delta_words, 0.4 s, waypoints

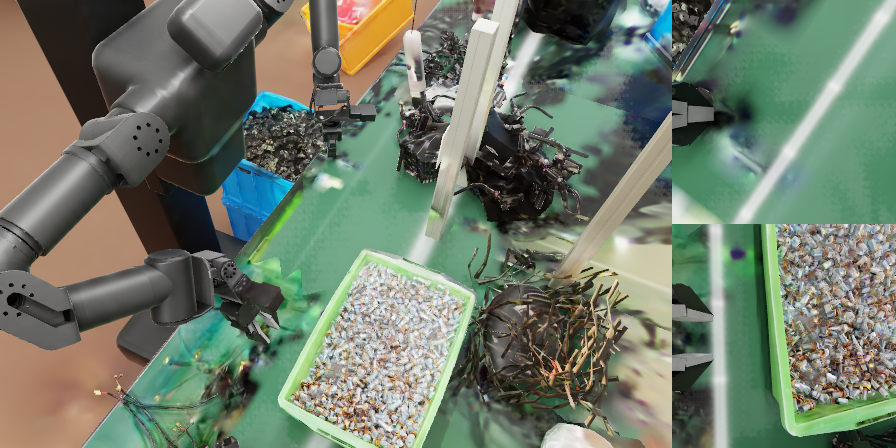R -145 1001 482, 39 90 -18, -50 5 -87, 29. L -14 1118 1131, 0 100 -1, 9 -1 -100, 0. Camera 1133, 0 79 61, 100 0 0

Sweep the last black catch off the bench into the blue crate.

R right 0 close 1 L left 8 away 51 ccw 9
